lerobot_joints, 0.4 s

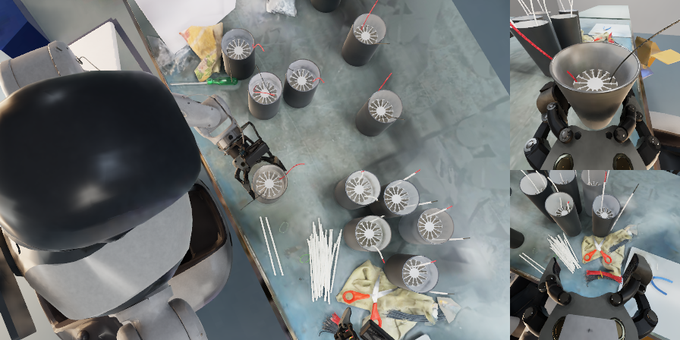R joints -103 -63 136 -114 -34 -46 66, 358 -445 225, 74 30 -60, 40 -92 3, 121. L joints 86 -73 -58 -82 97 -41 22, 305 -42 92, 27 -95 -15, -96 -27 0, 97. Camera 205 -158 1266, 7 14 -99, 90 -44 0
{"right_j1.pos": -103.4, "right_j2.pos": -63.3, "right_j3.pos": 136.1, "right_j4.pos": -113.7, "right_j5.pos": -33.7, "right_j6.pos": -46.0, "right_j7.pos": 65.6, "right_grip.pos": 100, "left_j1.pos": 85.5, "left_j2.pos": -73.0, "left_j3.pos": -57.8, "left_j4.pos": -82.3, "left_j5.pos": 97.5, "left_j6.pos": -41.0, "left_j7.pos": 21.8, "left_grip.pos": 80}

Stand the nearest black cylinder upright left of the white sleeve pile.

{"right_j1.pos": -106.1, "right_j2.pos": -62.7, "right_j3.pos": 134.1, "right_j4.pos": -115.1, "right_j5.pos": -34.4, "right_j6.pos": -50.1, "right_j7.pos": 66.8, "right_grip.pos": 66, "left_j1.pos": 85.7, "left_j2.pos": -73.0, "left_j3.pos": -57.8, "left_j4.pos": -82.2, "left_j5.pos": 97.3, "left_j6.pos": -40.6, "left_j7.pos": 22.2, "left_grip.pos": 100}
